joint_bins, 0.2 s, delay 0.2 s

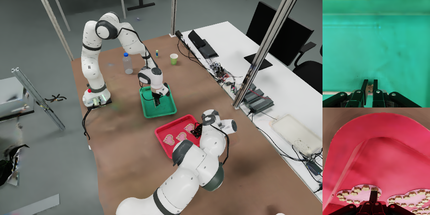R joints 15 54 16 -85 33 125 58, 525 -79 23, -38 52 -76, -80 -60 0, 0. L joints -7 20 -24 -141 23 158 -40, 391 271 16, -1 1 -100, -18 -98 0, 12. Camera 48 -609 1196, 24 56 -79, 92 -40 0

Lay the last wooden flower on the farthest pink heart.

128 128 128 128 128 128 128 1 134 114 118 124 118 124 136 0
